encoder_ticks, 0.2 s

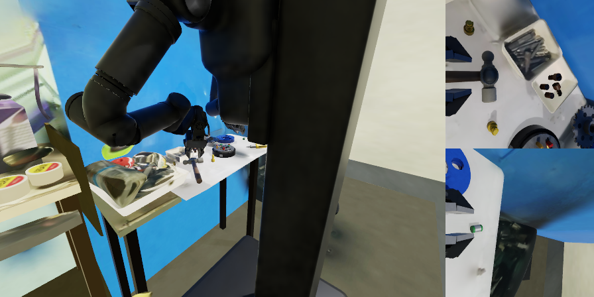R joints 92 -166 -22 -100 86 -75 35, 296 -419 66, 23 -76 -61, -97 -24 -6, 26. L joints -15 40 -68 -129 74 47 66, 220 15 69, 44 -24 -86, -57 -82 -6, 35. Camera -402 537 393, 62 -70 -35, -75 -66 0
3097,156,1797,911,3021,1193,2442,26,1873,2501,1272,579,2890,2583,2797,35

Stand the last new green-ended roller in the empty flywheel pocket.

3104,152,1811,904,3041,1190,2437,27,1873,2501,1272,579,2890,2583,2797,36
